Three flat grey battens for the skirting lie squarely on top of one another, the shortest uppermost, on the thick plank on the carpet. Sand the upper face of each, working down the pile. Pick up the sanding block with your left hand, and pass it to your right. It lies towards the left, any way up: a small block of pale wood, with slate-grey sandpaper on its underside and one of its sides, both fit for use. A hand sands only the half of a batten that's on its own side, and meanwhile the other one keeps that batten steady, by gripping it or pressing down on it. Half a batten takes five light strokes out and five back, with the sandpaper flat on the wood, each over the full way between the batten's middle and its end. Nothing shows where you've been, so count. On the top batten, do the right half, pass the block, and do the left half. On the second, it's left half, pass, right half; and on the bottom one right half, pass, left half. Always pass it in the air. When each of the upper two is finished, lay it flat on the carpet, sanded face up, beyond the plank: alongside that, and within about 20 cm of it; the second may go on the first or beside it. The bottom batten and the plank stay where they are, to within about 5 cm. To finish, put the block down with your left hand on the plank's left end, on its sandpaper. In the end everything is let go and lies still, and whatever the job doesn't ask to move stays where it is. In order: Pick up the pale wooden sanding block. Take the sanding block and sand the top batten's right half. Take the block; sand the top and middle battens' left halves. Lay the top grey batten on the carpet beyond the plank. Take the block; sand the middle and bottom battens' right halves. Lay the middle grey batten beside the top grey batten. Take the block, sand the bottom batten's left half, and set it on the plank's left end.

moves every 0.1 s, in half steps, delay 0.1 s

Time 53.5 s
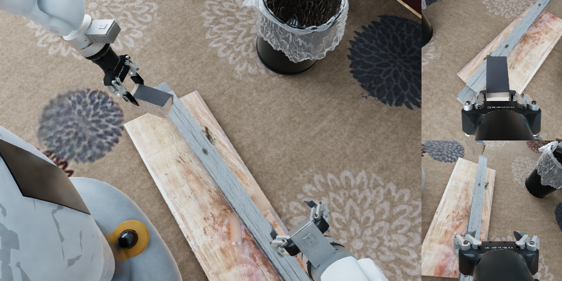C568 R543719297487582555578475557086e560588200 L463739372541588475464491407045e373603384

L620470451494528501490
L623468450494528501490
R498498506506500492500 L621470454496528502490
R494498511512500484500 L622468455496528502490
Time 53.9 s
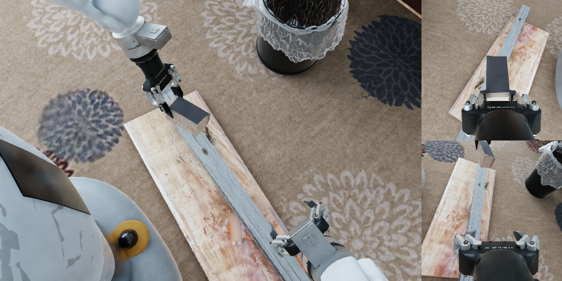C568 R544719298488582556578473556086e560589199 L487733360533587463445486418045e395604391

R477500517524502468500 L621470456496528502490
R467500527535504451500 L621470456496528502490
R447500530540502447500 L621472456496526502490
R443502535544500443500 L623472458494526501490
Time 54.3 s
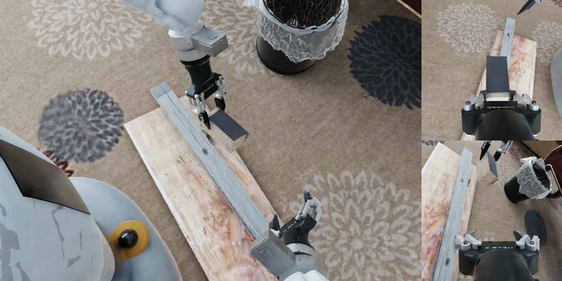C568 R543717304514567573565438544086e560598200 L511727349522586453429481432045e421605391

R449504537543502440500 L607474466496522502490
R452508536543504440500 L591480473497518500490
R477516560534502453500 L561488483497512500490
R501528581523502467500 L539492492500506500490
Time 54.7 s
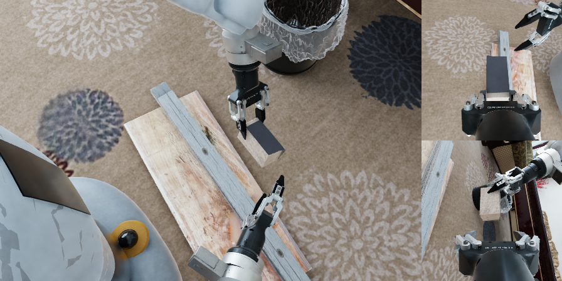C568 R535716314537528589530406517086e558624212 L530722341513584448420478445045e443606385

R521514584515502481500 L517498501
R517516571502502494500 L506498499
R513510555
R508504549
